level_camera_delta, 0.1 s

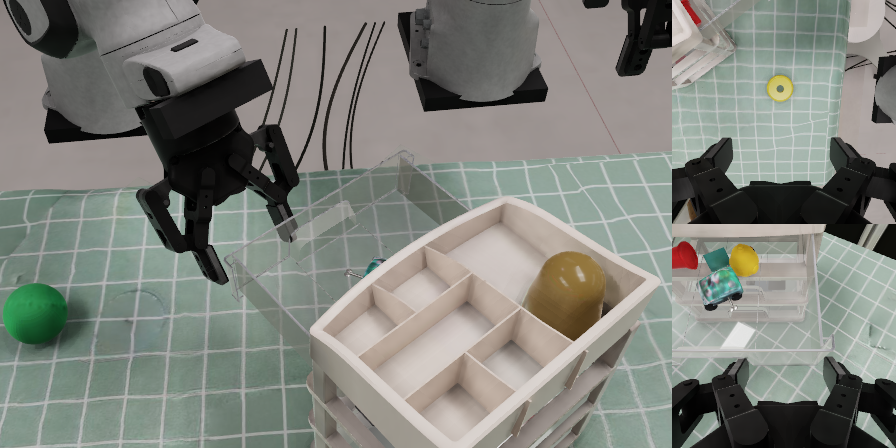R -76 534 437, 37 82 -44, -77 0 -64, 66. L 237 389 557, 2 100 5, -10 -5 99, 85. Camera 689, 0 75 66, 100 0 0

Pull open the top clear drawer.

R495501506500500500485
